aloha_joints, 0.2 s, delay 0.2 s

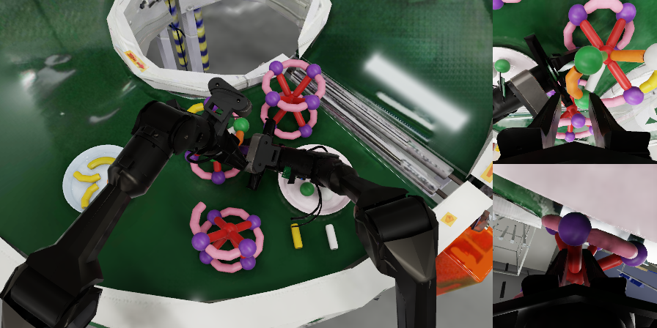R joints 14 132 -76 -67 -49 18, 485 -6 49, 45 83 -33, -87 33 -36, 17. L joints -36 116 -113 -3 63 12, 428 -2 180, 41 -30 -86, 69 72 8, 31. Camera 52 -24 838, 44 -2 -90, -6 -100 -1
[-0.628, 2.019, -1.976, -0.044, 1.101, 0.217, 0.36, 0.248, 2.301, -1.320, -1.174, -0.860, 0.308, 0.20]

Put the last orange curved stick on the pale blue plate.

[-0.627, 2.026, -1.973, -0.050, 1.102, 0.217, 0.36, 0.248, 2.301, -1.320, -1.174, -0.860, 0.308, 0.00]
